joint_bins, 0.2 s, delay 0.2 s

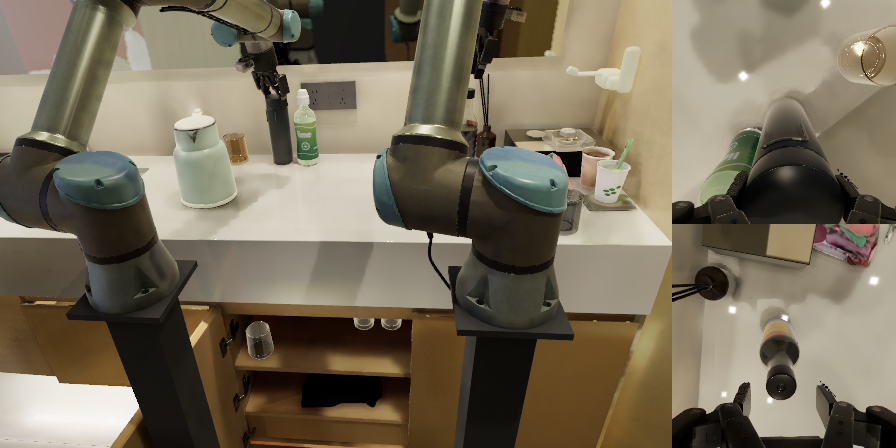R joints 73 -59 69 -97 -81 -116, 708 -341 291, -3 17 -99, -99 -17 0, 58. L joints 77 -47 68 -123 -96 27, 809 232 196, 17 -13 -98, 64 77 1, 69. Camera -611 -143 592, 86 13 -50, 12 -99 -6

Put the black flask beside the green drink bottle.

129 131 137 116 128 129 170 128 128 127 129 128 128 242
